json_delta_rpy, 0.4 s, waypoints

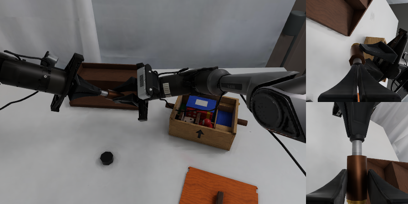R 458 95 108, 8 96 -27, 89 5 46, 24. L 438 153 142, 36 -74 -57, 19 -55 82, 0. Camera 16 -10 485, 74 1 -67, 1 -100 -1

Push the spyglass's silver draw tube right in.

{"right": {"position": {"x": -10.5, "y": 10.0, "z": 10.7}, "rotation": {"roll": 1.1, "pitch": -0.5, "yaw": 2.0}, "grip": 0.00}, "left": {"position": {"x": 1.3, "y": -14.5, "z": -15.3}, "rotation": {"roll": -0.2, "pitch": -0.4, "yaw": -0.3}}}
